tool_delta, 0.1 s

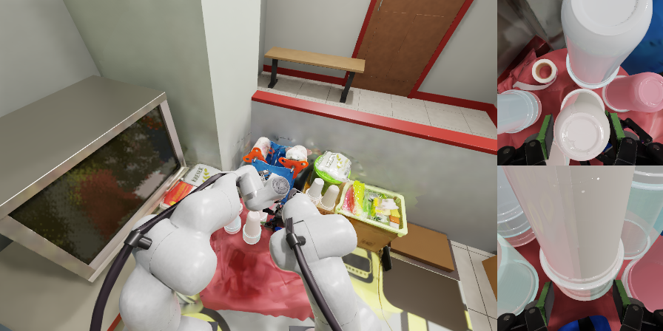R 104 1067 602, -68 57 45, 55 0 83, 71. L 67 902 623, -16 88 45, 94 0 34, 64. Camera 1111, 1 73 69, 100 -1 0

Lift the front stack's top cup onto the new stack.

R502498502500500500499 L505499489500499500499
